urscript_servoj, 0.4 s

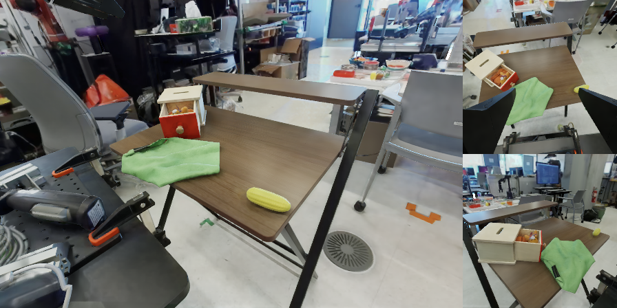R joints 0 73 75 -44 2 3, 362 -5 361, 74 -3 -67, -6 -100 -2, 85. Camera 211 -459 341, 55 65 -52, 73 -68 -8
servoj([0.0037, 1.2674, 1.3084, -0.7731, 0.0343, 0.0553])
rq_move(4)

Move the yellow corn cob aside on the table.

servoj([-0.0936, 1.6038, 1.4721, -0.7626, 0.1381, 0.3199])
